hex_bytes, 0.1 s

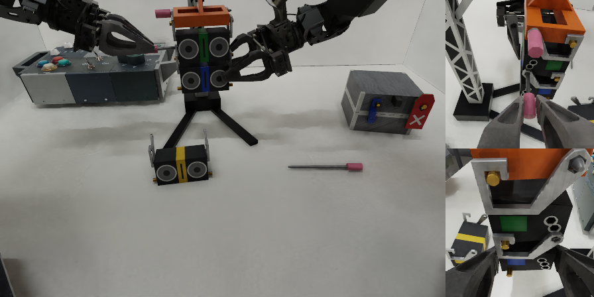R 2 183 472, -92 36 -17, -19 -1 98, 54. L -134 139 471, 90 41 17, 18 2 -98, 11. Camera 315, -1 61 79, 100 2 0

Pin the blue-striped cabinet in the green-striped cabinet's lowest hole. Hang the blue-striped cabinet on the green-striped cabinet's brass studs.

800800800800800800CF880C7FF81B800800800FFF
